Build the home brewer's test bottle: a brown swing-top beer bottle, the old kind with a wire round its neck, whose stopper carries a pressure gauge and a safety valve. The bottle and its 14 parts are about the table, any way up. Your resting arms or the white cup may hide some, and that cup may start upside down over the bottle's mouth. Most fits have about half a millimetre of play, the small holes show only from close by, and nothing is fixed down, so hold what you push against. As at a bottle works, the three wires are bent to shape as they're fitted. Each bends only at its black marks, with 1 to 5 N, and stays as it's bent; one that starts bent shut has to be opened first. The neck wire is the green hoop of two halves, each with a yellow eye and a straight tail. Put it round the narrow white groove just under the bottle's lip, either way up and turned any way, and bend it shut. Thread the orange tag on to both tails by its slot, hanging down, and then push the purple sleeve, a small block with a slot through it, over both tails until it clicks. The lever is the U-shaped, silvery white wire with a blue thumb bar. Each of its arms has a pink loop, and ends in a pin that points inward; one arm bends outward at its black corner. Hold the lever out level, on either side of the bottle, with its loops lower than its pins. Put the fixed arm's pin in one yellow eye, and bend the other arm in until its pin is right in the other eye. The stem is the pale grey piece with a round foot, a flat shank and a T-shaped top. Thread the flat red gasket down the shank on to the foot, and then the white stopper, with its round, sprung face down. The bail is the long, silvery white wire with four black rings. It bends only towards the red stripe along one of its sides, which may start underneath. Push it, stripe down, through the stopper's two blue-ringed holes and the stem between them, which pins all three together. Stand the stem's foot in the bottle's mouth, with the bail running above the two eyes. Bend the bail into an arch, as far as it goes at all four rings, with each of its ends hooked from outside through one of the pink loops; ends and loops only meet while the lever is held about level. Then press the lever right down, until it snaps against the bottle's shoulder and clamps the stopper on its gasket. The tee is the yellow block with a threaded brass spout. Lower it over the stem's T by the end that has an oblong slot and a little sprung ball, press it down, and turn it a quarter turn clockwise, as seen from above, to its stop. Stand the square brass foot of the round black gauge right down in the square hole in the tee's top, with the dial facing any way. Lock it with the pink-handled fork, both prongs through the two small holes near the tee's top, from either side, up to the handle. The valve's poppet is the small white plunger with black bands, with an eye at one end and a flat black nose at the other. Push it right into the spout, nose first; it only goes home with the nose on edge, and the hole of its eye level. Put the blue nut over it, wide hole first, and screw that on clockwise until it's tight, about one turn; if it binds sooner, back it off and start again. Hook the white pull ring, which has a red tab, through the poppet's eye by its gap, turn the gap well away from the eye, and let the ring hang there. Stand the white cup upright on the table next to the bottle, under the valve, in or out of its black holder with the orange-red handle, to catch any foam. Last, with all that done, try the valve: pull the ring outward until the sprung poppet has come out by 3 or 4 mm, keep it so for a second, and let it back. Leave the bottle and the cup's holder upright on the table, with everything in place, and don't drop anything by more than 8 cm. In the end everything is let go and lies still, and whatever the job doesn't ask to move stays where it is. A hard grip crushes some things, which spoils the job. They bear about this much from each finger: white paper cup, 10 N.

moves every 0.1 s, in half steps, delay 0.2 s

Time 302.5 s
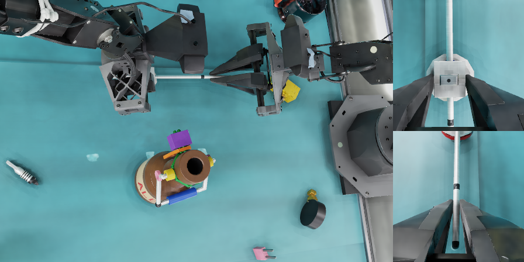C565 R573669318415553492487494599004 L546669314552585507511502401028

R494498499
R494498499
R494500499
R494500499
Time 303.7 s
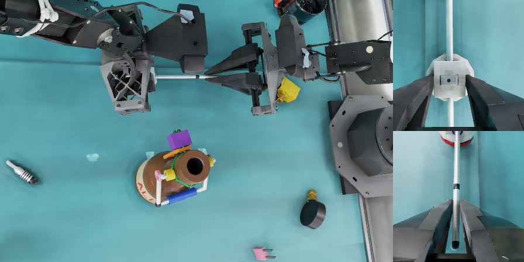C565 R571668318415553492487494599004 L546669314552585507511502401028

R498498502
R496498502
R496500500
R496500502
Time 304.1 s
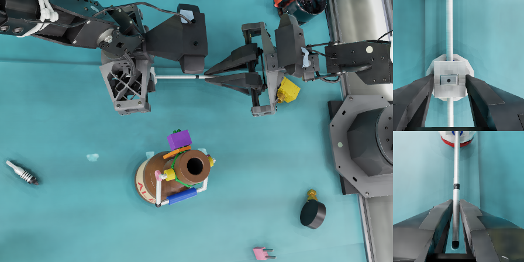C565 R571668318415553492488495599004 L546669314552585507511502401028

R494500499
R496500500
R496500502
R496502502
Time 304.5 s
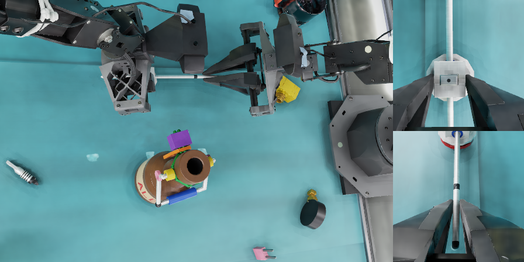C565 R570668318415553492488495599004 L546669314552585507511502401028

R496502500
R496500500
R496500500
R496502500
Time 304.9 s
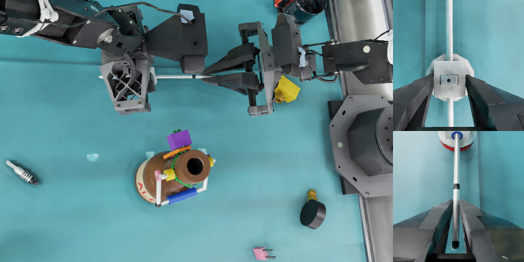C565 R569668318415553492487495599004 L546669314552585507511502401028

R494500499
R496500500
R496500500
R496502500
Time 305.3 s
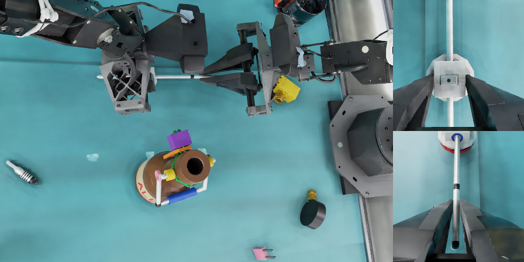C565 R568668318415553492488495599004 L546669314552585507511502401028

R496502500
R494500501
R494500501
R496502500
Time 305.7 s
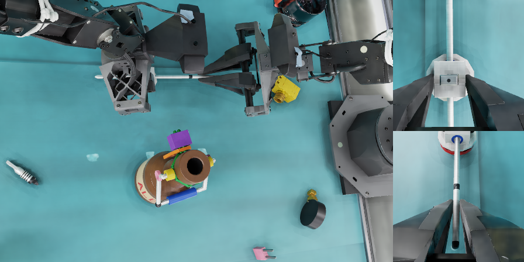C565 R567668317415553492487495599004 L546669314552585507511502401028

R496502500
R496502502
R496500502
R496500500
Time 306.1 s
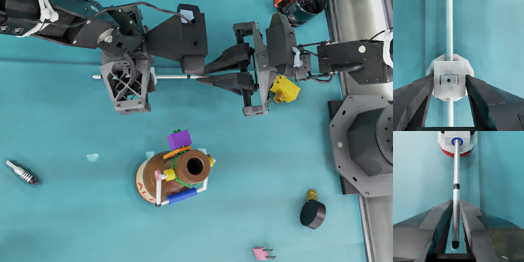C565 R567668317415552492488495599004 L546669314552585507511502401028

R496500500
hold
R496500500
R496500500
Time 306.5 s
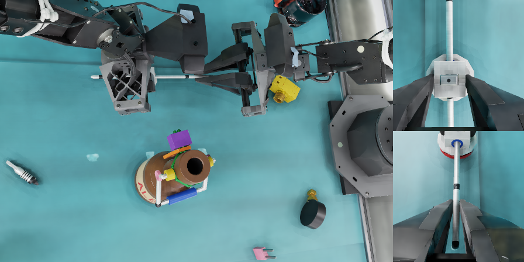C565 R566668317415553492487495599004 L546669314552585507511502401028

R494500501
R496500502
R496502502
R494500501
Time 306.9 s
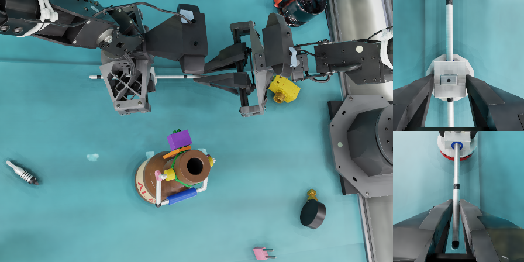C565 R565668317415553492487495599004 L546669314552585507511502401028

R496500500
R496500500
R496500502
R496500502
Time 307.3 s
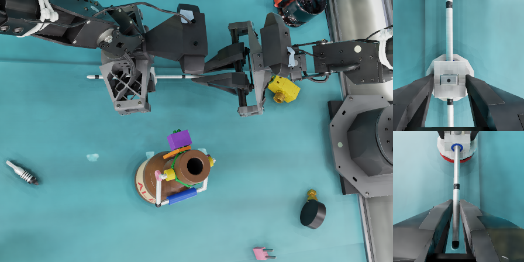C565 R565668317415553492487495599004 L546669314552585507511502401028

R496502502
R496500502
R496500500
R496500500
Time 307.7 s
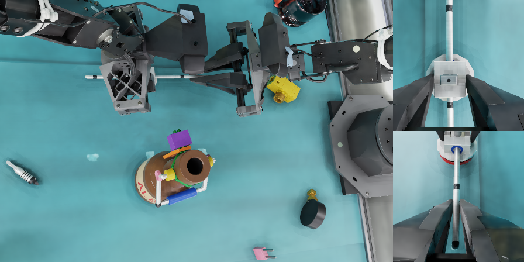C565 R564668317415553492487495599004 L546669314552585507511502401028

R496500502
R494500501
R496500502
R496500500
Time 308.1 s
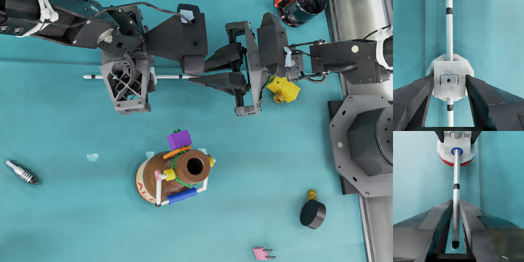C565 R563668317415553492487495599004 L546669314552585507511502401028

R496500500
R496500500
R496500502
R494500501
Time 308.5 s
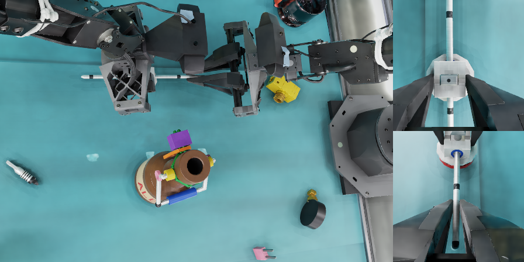C565 R562668317415553492488495599004 L546669314552585507511502401028

R496502502
R496500502
R496502502
R496500500
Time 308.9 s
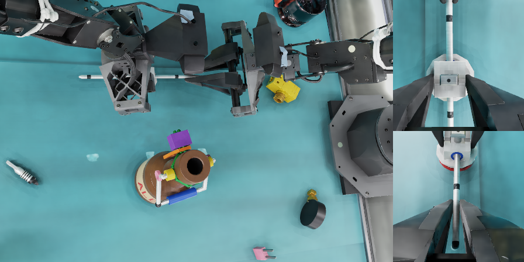C565 R562669317415553492487495599004 L546669314552585507511502401028

R496500500
R496500502
R496500502
R496500502
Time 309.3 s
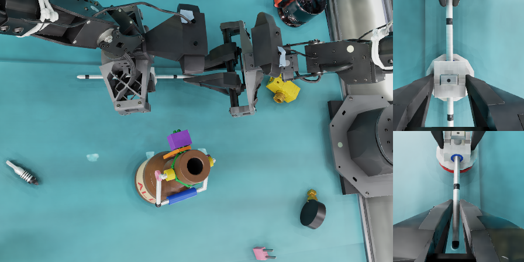C565 R561669317415553492487495599004 L546669314552585507511502401028

R496500500
R496500500
R494500499
R494500501
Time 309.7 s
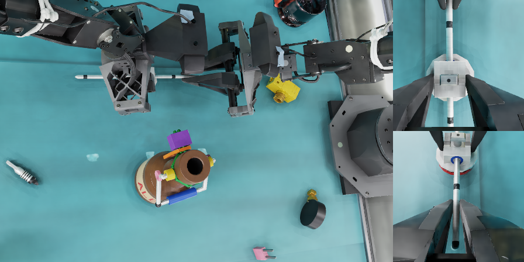C565 R560669317415553492487495599004 L546669314552585507511502401028

R496500502500500502496
R496500502
R496500502
R498500502
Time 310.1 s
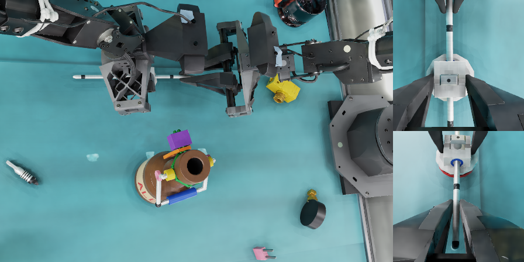C565 R559669316415552492488495599004 L546669314552585507511502401028

hold
hold
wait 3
R500498502500500500516
R498498500500500500516
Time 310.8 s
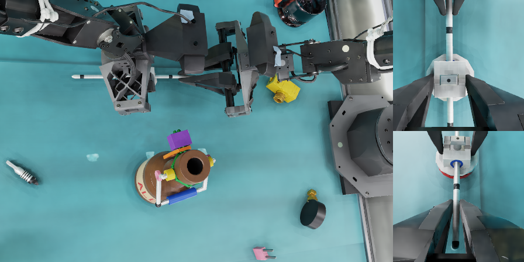C565 R559669316415552492488496599004 L546669314552585507511502401028

R498498500500500500512
hold
hold
hold
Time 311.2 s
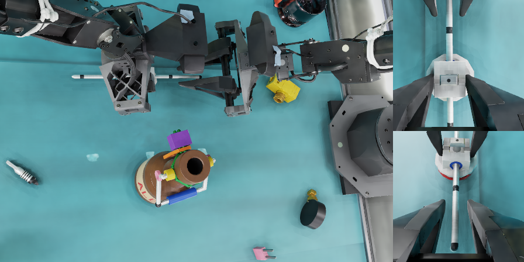C565 R559669317415552492487495599019 L546669314552585507511502401028

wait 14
R526484503
R553470508
R545474509
R529492511
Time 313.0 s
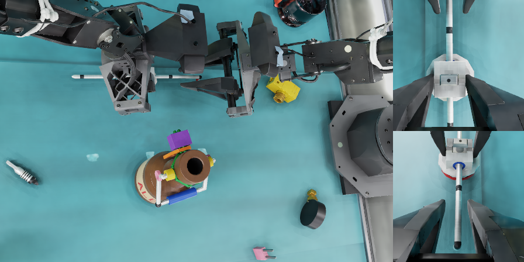C565 R561667316415552491486496599019 L546669314552585507511502401028

R514504503
R510504501
R508504503
R508504503
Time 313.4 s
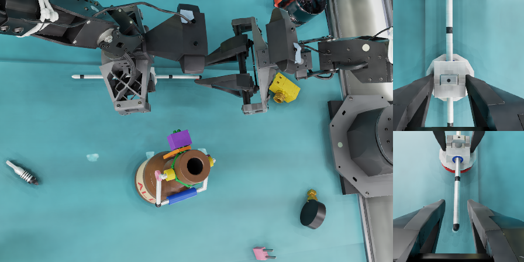C565 R564664317415551491487495599019 L546669314552585507511502401028

R506504503
R506502503
hold
hold
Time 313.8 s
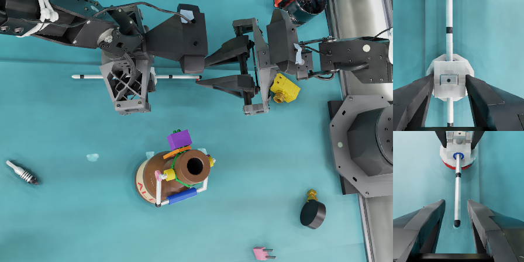C565 R565665317415552491487495599019 L546669314552585507511502401028

hold
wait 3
R519496496
R539490490500504504500
R517464490493512513500
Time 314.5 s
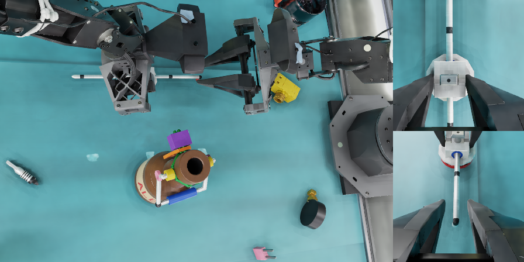C565 R566665317415552492487495599019 L546669314552585507511502401028

R489442493488522521500
R453408485476532532500 L498470502
R435382473468538539500 L498440502
R430364456449542543500 L488408499
